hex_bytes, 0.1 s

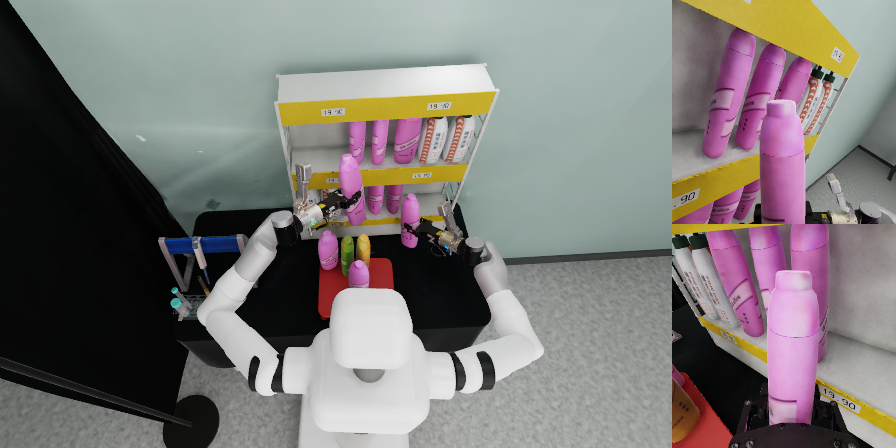R 255 1158 788, -68 30 67, 73 17 66, 44. L 22 883 715, 73 19 65, 67 -37 -64, 44. Camera 1364, -2 83 56, 100 3 0

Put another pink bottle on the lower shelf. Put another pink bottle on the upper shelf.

800800800800800800AF487B75683187C7E77DBAD8
